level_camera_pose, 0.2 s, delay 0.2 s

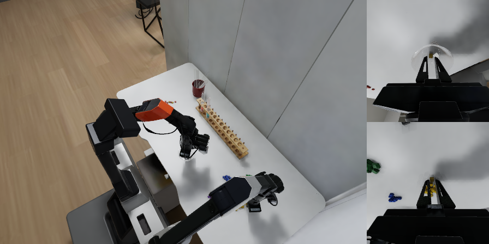R 288 1006 246, -1 100 -1, 4 -1 -100, 12. L 10 999 494, -2 100 1, -22 0 -97, 16. Camera 1025, 0 82 57, 100 1 0
R572752311499600499504499400012 L503750373498600501478500403016

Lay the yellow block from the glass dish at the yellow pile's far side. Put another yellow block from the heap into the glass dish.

R559743324500600500533500406012 L498739390500600500474500403017
